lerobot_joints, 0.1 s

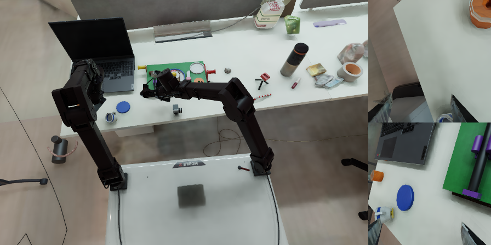R joints 45 127 93 -4 -12 46, 387 157 78, 36 70 -61, 23 -70 -67, 88. L joints 7 115 92 -81 -28 -62, 311 428 81, -30 41 -86, 84 -31 -44, 68. Camera -198 31 886, 46 -3 -89, -10 -100 -2
{"right_j1.pos": 45.4, "right_j2.pos": 127.3, "right_j3.pos": 93.3, "right_j4.pos": -4.4, "right_j5.pos": -12.1, "right_j6.pos": 46.5, "right_grip.pos": 100, "left_j1.pos": 7.0, "left_j2.pos": 115.4, "left_j3.pos": 91.9, "left_j4.pos": -80.9, "left_j5.pos": -28.4, "left_j6.pos": -62.4, "left_grip.pos": 76}

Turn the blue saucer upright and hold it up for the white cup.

{"right_j1.pos": 47.4, "right_j2.pos": 128.6, "right_j3.pos": 93.1, "right_j4.pos": 1.5, "right_j5.pos": -11.6, "right_j6.pos": 37.1, "right_grip.pos": 100, "left_j1.pos": 7.0, "left_j2.pos": 115.4, "left_j3.pos": 91.9, "left_j4.pos": -80.9, "left_j5.pos": -28.4, "left_j6.pos": -62.4, "left_grip.pos": 77}
